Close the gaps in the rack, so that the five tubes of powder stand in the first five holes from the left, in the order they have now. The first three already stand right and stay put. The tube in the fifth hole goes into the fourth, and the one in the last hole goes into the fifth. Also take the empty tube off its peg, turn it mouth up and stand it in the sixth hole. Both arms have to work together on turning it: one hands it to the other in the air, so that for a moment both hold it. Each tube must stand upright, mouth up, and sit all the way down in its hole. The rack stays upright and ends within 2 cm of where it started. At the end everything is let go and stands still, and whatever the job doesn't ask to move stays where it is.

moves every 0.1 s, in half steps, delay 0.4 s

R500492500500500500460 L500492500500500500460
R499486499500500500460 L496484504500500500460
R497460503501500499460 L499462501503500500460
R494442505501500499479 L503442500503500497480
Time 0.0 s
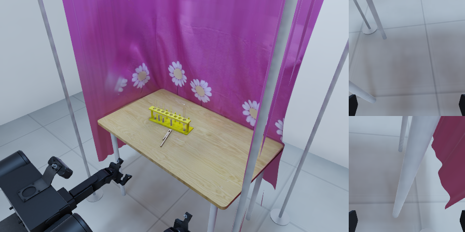C534 R525786422564554554571484431099e449760333 L427784516551553568575512434099e343760433

R490416512506498497495 L513416494506498495500
R485400519507496496500 L519402491506498495500
R480386529512492495500 L533390483506498492500
R477380537516490494500 L545384478508498490500
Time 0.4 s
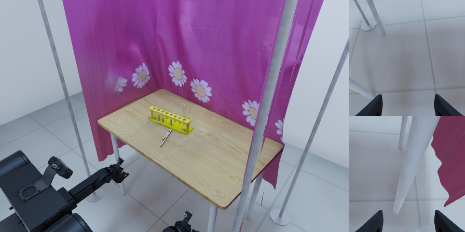C534 R524783422563556553571485431047e449760333 L427782514550555567574512434047e343760433

R474380537517488492500 L549382471506498489500
R469384537517486495500 L547386471505498490500
R470386535517486495500 L544386474506496492500
R471382537517486492500 L544386474508496490500
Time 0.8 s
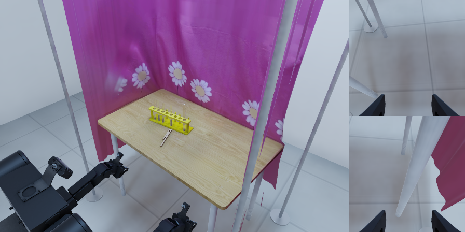C534 R521767424562555556573486433044e449760334 L429769512549556567576511435045e346761433

R470384535517486492500 L544388471505496487500
R466386537517486495500 L541390471505496490500
R466386534517486495500 L546388477505496490500e568480539
R463386537519484494500 L550388481505496490500e571472549
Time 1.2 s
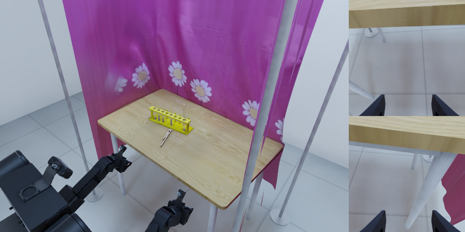C534 R516750429559550564577490437044e452760337 L435753506548556568577510437045e354761433

R464386535517486495500 L562390497506498492500
R464390535516486496500 L573394506505498490500
R463388537519486494500 L583402517503496492500
R465394532517486495500 L587414521500496494500
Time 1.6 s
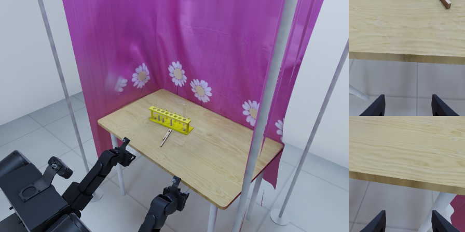C534 R511730434554543573582493443044e457758344 L443736500547555569580506440045e367759436

R465418530516486496500 L578438521e573438553
R472438526514490495500 L567456517499498499500e547446549
R475462520510490499500 L552476515501498501500
R481474515506492500500e515490511 L532488514
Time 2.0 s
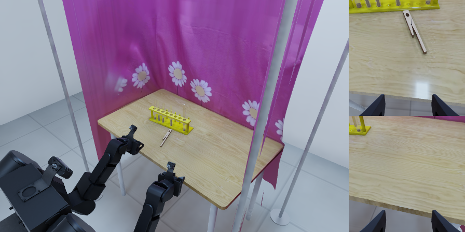C534 R505709441548534581587496451044e464755355 L457714502548551571582503442045e386749446

R487478512507494499500e515492505 L528492513
R485484511506492497500 L531490510499498499500e511474527
R491490505506496497500 L531488510e510472532
R494490505504496496500 L526488511
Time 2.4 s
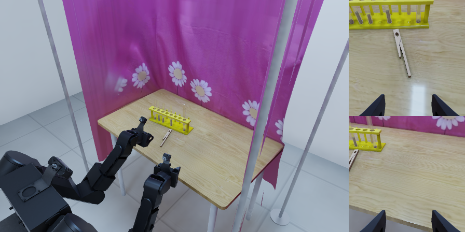C534 R501699445543527586590499456044e467752362 L468706504548551572583502444045e397740453

R491494505 L510496520503496500500
R491496505501496499500 L508498517
R491496505504496499500 L511496515e497480530
R493496507504496499500 L514492512e497478532
